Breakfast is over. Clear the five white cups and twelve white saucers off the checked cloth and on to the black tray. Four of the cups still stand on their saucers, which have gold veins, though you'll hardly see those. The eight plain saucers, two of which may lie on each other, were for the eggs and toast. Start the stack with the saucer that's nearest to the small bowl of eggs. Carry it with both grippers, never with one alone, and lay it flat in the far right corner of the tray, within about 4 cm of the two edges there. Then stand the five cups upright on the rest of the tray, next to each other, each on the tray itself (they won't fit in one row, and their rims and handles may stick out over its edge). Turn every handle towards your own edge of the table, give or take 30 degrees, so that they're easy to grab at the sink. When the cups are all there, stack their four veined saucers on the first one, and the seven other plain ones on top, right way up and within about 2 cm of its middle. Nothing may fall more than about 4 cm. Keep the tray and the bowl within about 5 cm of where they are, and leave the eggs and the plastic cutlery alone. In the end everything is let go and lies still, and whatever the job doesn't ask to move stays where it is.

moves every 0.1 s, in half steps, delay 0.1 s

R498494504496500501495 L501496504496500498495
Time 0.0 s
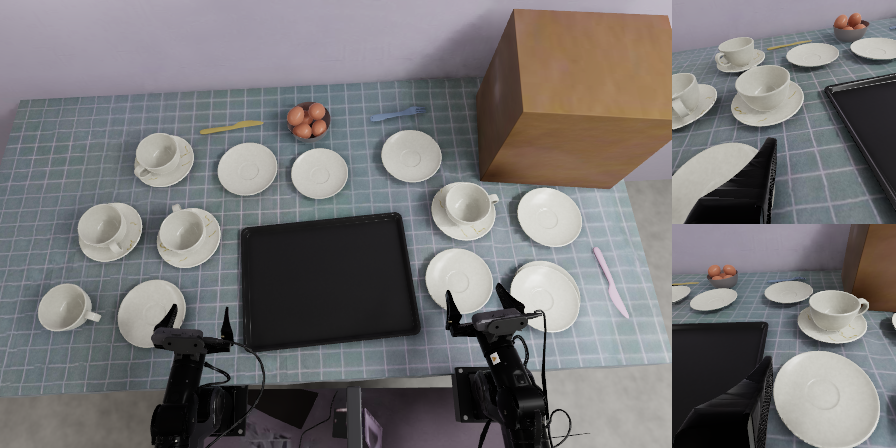C568 R565719303485533593599506514100 L425726296500536593599512495100

R495486505492500503495 L503494506493502495495
R486472518481498506460 L512484520483504490463
R476460529473496509460 L516476530476506485465
R464466544464494512460 L525476543470506480460
R457474553460492513469 L530482552469504476469
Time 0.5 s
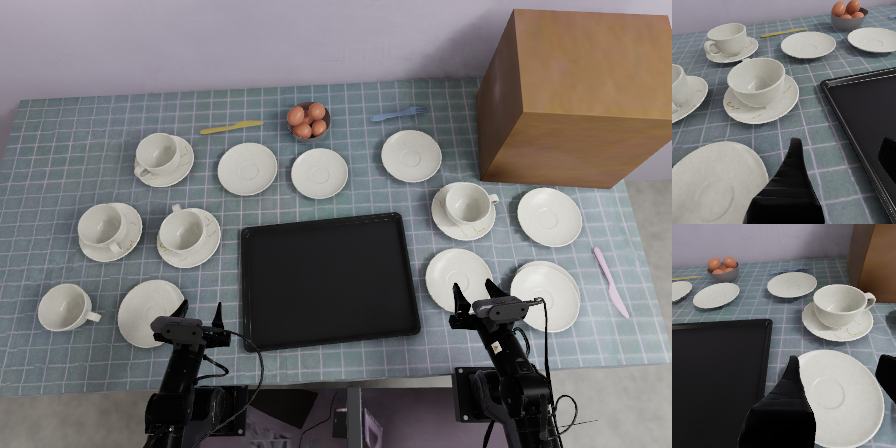C568 R563715306483544588598511514056 L426725299503547588599508492057

R450490558458494517482 L535492557467502472480
R448498560459496519494 L537496559468500470493
R446508560461498521500 L540500564470498468500
R444514559463498520500 L542502564472498468500
R444518559465500520500 L542506564474494470500
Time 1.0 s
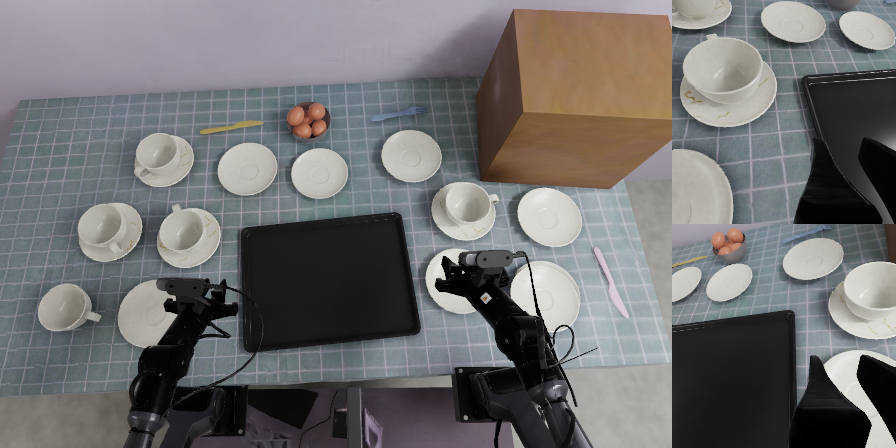C568 R553714318474564572596526511031 L433724311515565575599487492031

R444520559467500518500 L544510564474494470500
R444524557469502518500 L544512564476492471500
R444526557471502519500 L545514562477490471500
R444526557473504519500 L543516562477488471500
R444526557475504519500 L543516562479488471500
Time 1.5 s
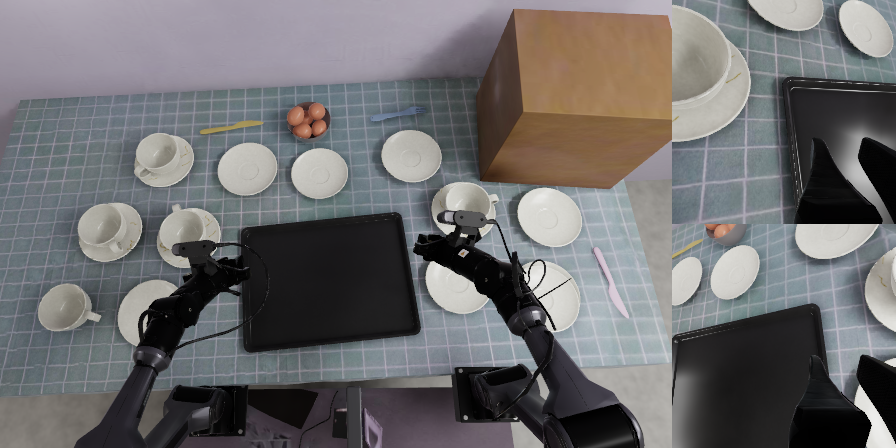C568 R542719331467576556592539502031 L441728323524574562595469501031

R445528555478504517500 L542516564481486473500
R445528555478506517500 L545518562481488473500
R445530555480506518500 L543518562481486473500
R445530553480506518500 L543518562483486474500
R445530553482506518500 L545520560483486474500
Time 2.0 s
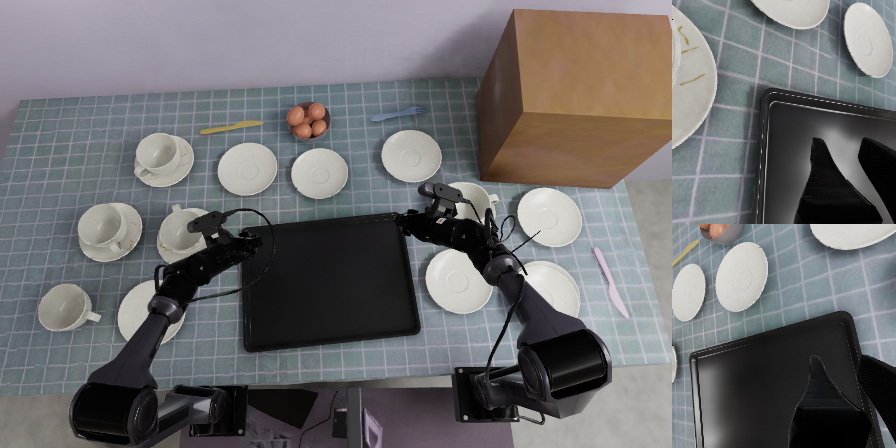C568 R532725343460579546587549491031 L448732337532577555588454515031

R445530553481506520500 L545520560485484474500
R445530553483506520500 L545520560485484474500
R445532553483506520500 L543520560485484474500
R445532553486506518500 L543520562487484474500
R443532551486506518500 L545520560487484474500
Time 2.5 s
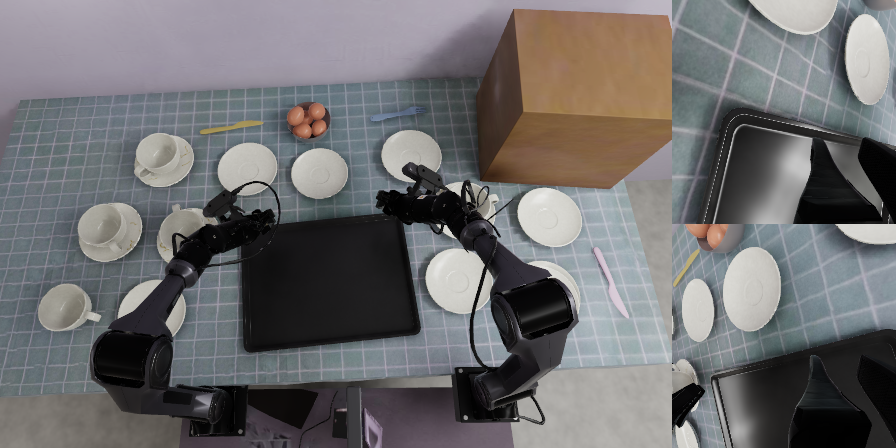C568 R522732356453579540580557480031 L456737349538577551576443529031

R443532551488506519500 L545520560489486474500
R443532551487506521500 L545520560489486474500
R447530550489506521500 L543520556489486474500
R452526542490506519500 L540516549491488477500
R459520533492504515500 L535512539492490481500
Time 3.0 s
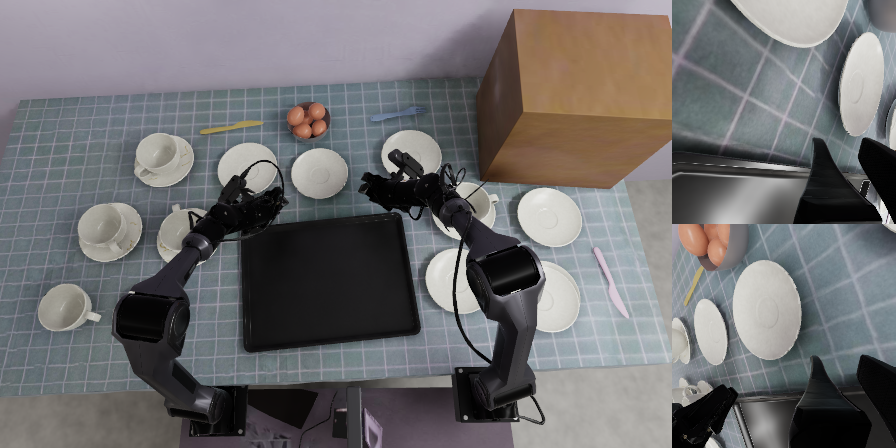C568 R512740368447576538571565471031 L463742362544574550563434542031

R464514526494502513500 L530508530494492483500
R467510520495502511500 L527506524496494487500
R472508515495500509500 L524506519495494489500
R474506511497500508500 L520504517497496490500
R479506509497500508500 L518502514497496492500
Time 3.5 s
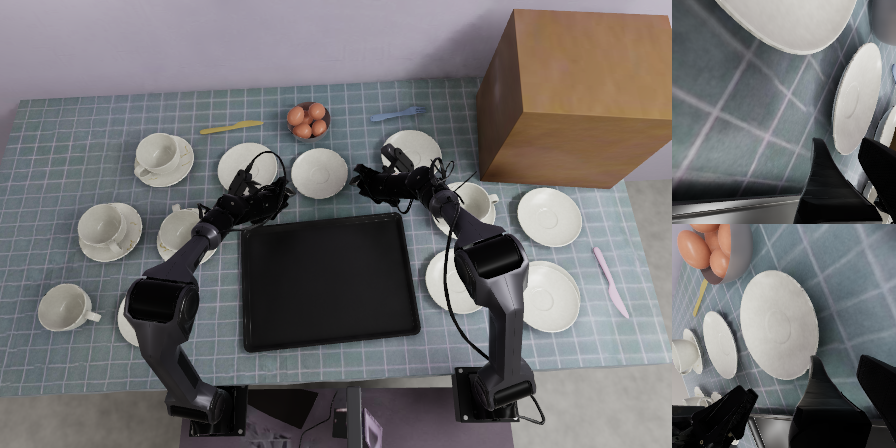C568 R507743374443573538565568467031 L467745368547572551555431547031

R481504508497500508500 L517500512499498492500
R481504508497498506500 L515500512499498494500
R481504508497498506500 L517500512499498494500
R481504506497498506500 L517500512499498494500
R484502500497498506500 L515500508
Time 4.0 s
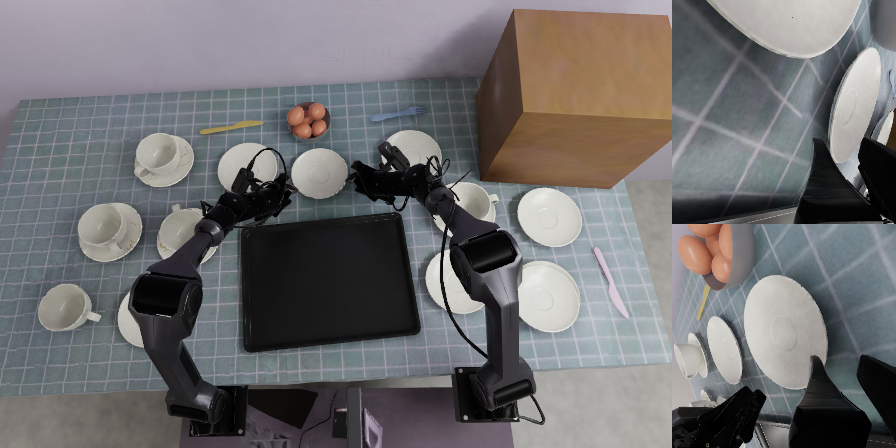C568 R505745376441572538563570465031 L468746371548571551551430549031

R488500497 L512498503
R491498495 L510498501
R491496495 L510496501
R491498495 L510496501
R491498495 L510498501
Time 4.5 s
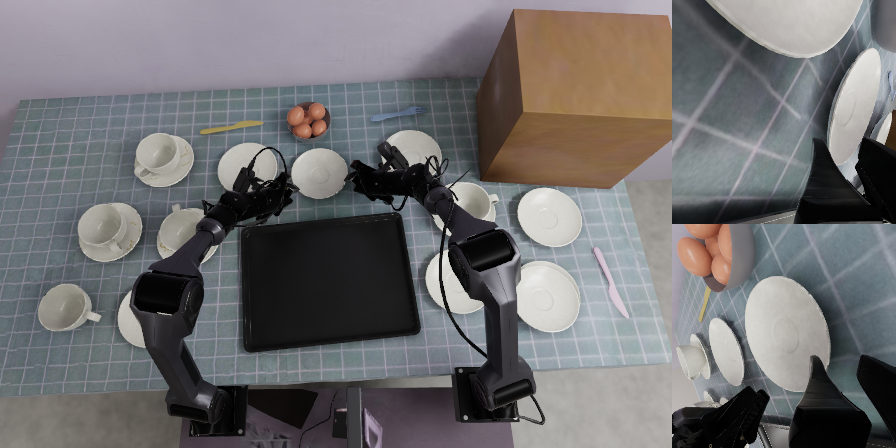C568 R504745377440571537561570464031 L469746371549571551550429550031

R492498497 L508498501
R494498497 L504500501
hold
hold
hold
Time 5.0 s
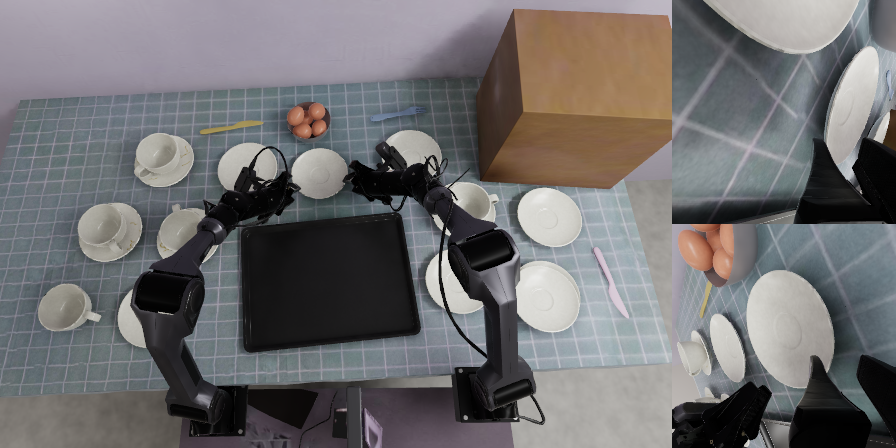C568 R503745376439571536561571465031 L470746371549570552549429550031

hold
R496504503 L504502502
R491508505 L507506507
R485514508 L513512512
R483516510 L514516514
R485514510 L513516512
R489514511 L511514511
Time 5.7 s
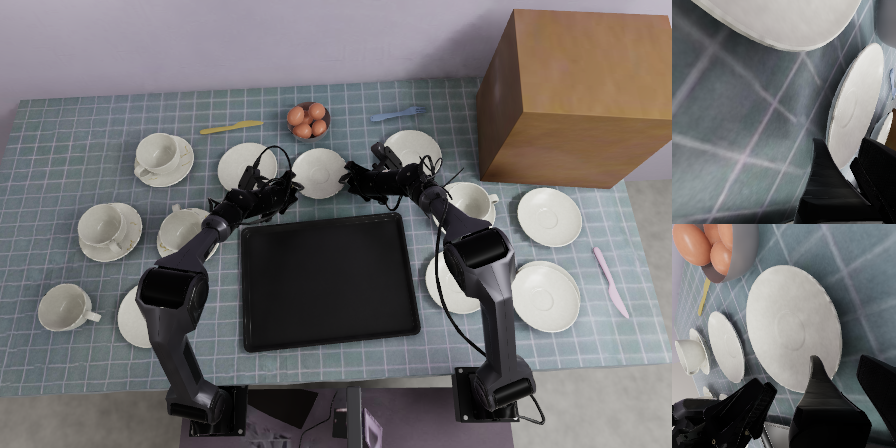C568 R500747377439571535562571466031 L472748373550570551549429550031

R493514511 L507512511
R495514509 L504512513
R497512510 L501510510
R499512510 L499510510
R501512510 L499510510
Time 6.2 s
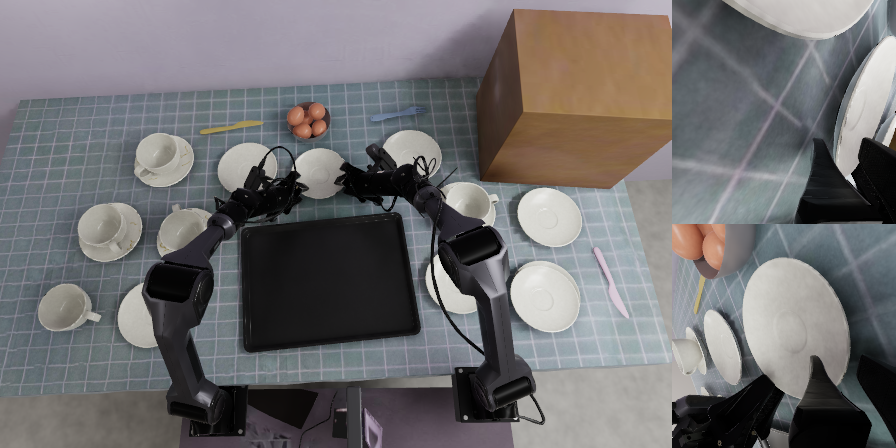C568 R498750377438571534562571466031 L474751374551570549549429551031

R503510510502504500487 L497508510504498502487
R503504508502504498487 L495504507504498502487
R503500508502504498493 L495500505504498502494
R505500509 L493498505
R505500509 L493500505
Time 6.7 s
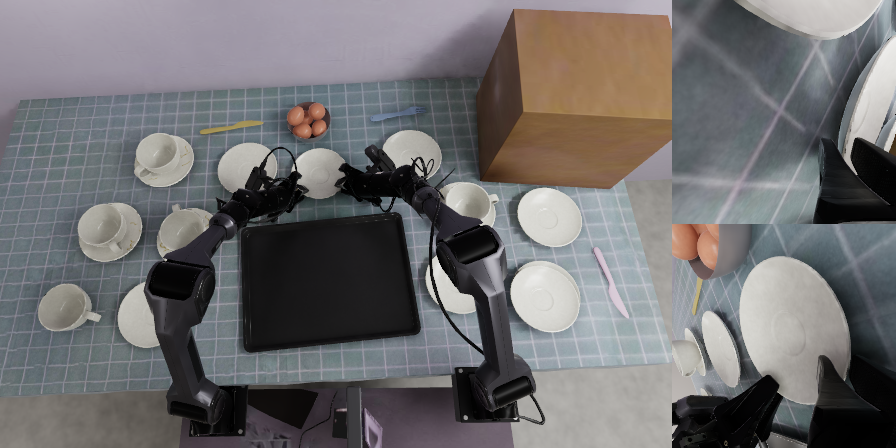C568 R497751377438571534561571465018 L475752374551570550549429550019

R507500509 L493500505
R505500507502502498482 L496500503502498502481
R504502502502500498482 L496500501500500500481
R502502502500500500495 L498500500500500500494
R502502500 L498504498498500500495
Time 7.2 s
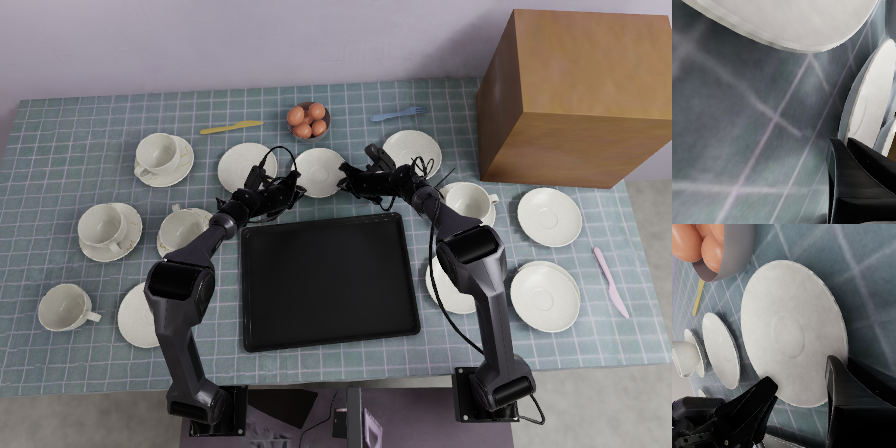C568 R497751378439570535562571467005 L474751375550570551549428549006

L498504498498500500495
L498504498
L498504498
hold
hold
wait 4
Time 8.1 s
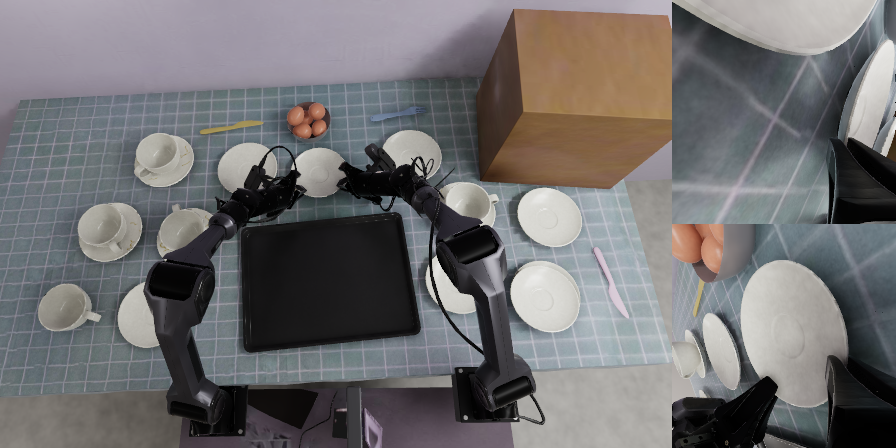C568 R497751378438570535562571466005 L474751375550570551549428549006

hold
R500490498 L498492498
R500480500 L498480498
R502458500502500500496 L500458498
R504436501 L500440498502500498495
R507418491506502499496 L507422493504504497495
R514402486510506497496 L511406489508510499495
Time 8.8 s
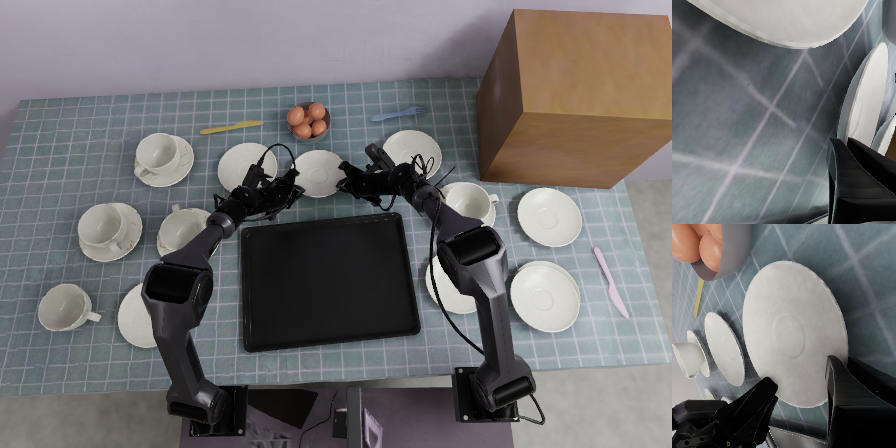C568 R497748377438572533560570461005 L473748374550571549549430552006

R520410468512512498496 L519412476508518499495
R526424455514516498496 L524426467508522501496
R529440445515518496496 L527444459508526501496
R530450441513520496496 L528452455508528501496
R532458440513522496496 L528460453508530501496
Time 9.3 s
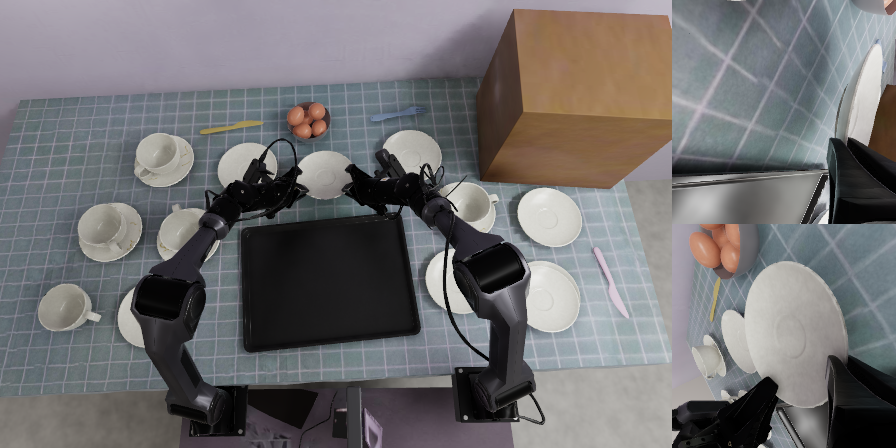C568 R501737367443572540554569452005 L477736367556571543554429546005

R532462438513524496496 L530464453508530501496
R532468436513524494496 L532470452510532501496
R532472436513524494496 L532472452510532501496
R532476436515524494496 L534476452510532501496
R534480436515522494496 L536480452510532501496
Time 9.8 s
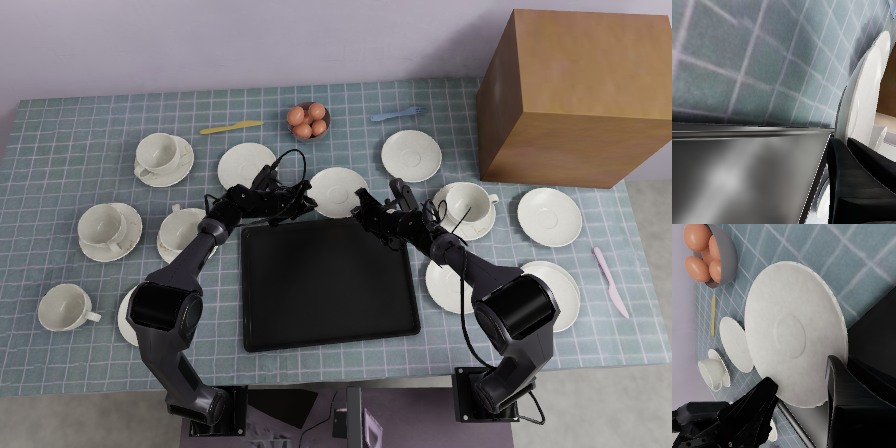C568 R506734351453573550543568441005 L483734357564571530562429535005

R532484436517522494496 L536484452510532499496
R532488436517520496496 L539488450508532499496
R530492435515522496496 L539492450508532499496
R530496435515522496496 L539496448508534499496
R528500437513520492496 L538500452508532499496
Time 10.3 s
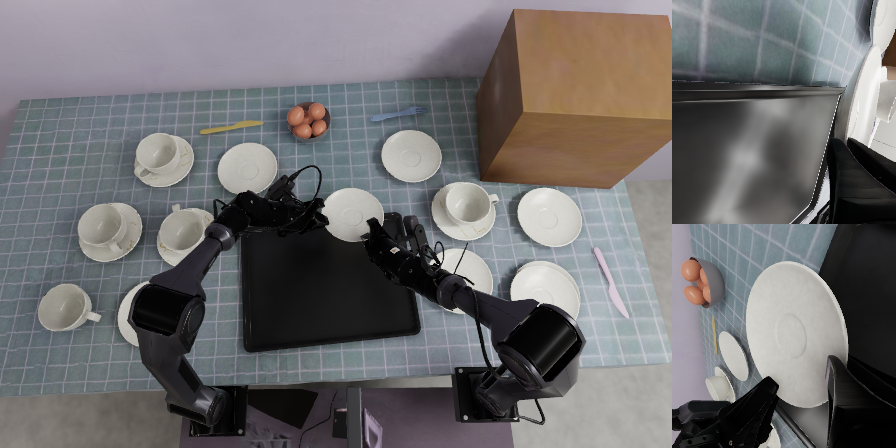C568 R512735335464572560529569434005 L490735346569571516568430521005

R527504445511518491496 L536504458508530497496
R521502458509512491497 L530504468508524497496
R520506468509508491497 L527506475506520497496
R517506476509504491497 L523506481506516499496
R514506482509504491497 L520506484506514499496
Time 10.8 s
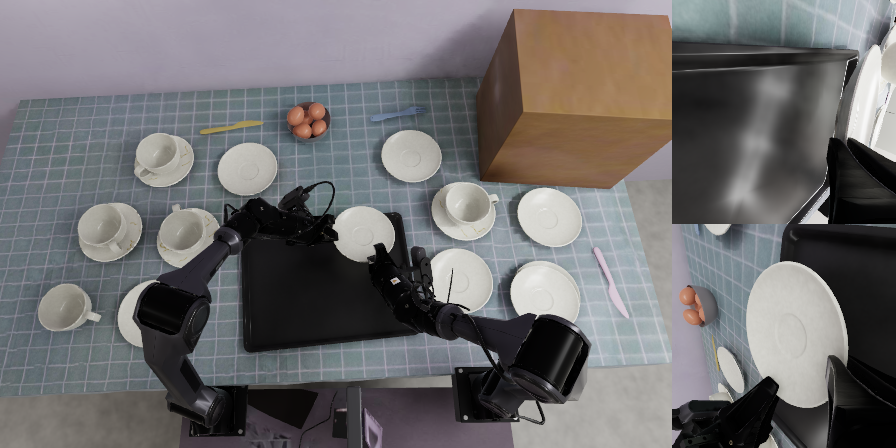C568 R515737324474571565519570431004 L496738338571571506570429510005

R512504485507500491497 L518506486506514497496
R511504489507500491497 L515504490506512497496
R511502493507498491497 L513502492506510497496
R509502493507498491497 L513502494506510499496
R509502493507498491497 L513504494508510499496
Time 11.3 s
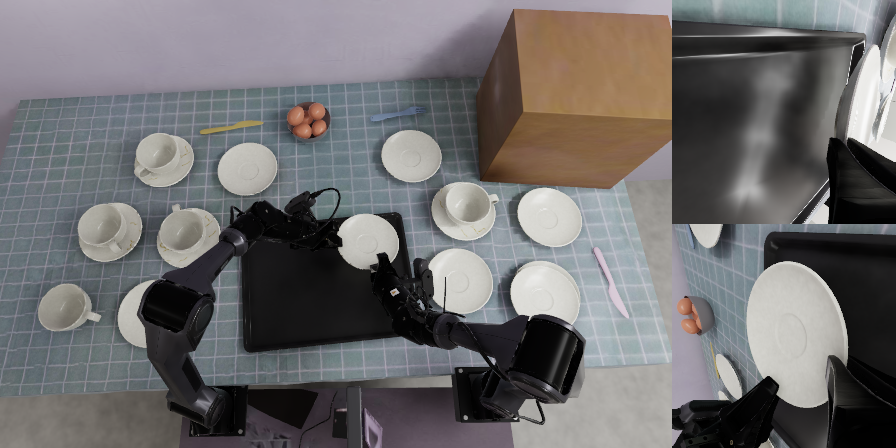C568 R517740320478571567515570430004 L498740335571570502570429506005

R511504493507498491497 L513504492508510499496
R508500497507496489497 L511500495508508499496
R508496503509494489497 L510498497508506499496
R507494505509492489497 L510494501508506497496
R509494507509492489497 L508494501506506499496
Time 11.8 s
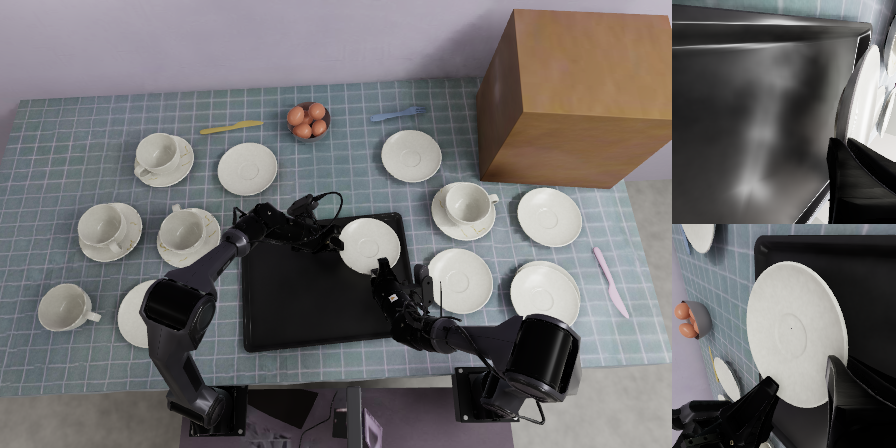C568 R517741318479571567512570429004 L499741333571570500570429504005

R507492507509492489497 L508494501506504499496
R507492509509492489497 L508492503508504499496
R507492509507492489497 L506492503508504499496
R505494507507492491497 L506494501506504499496
R501496504505492493497 L504496499
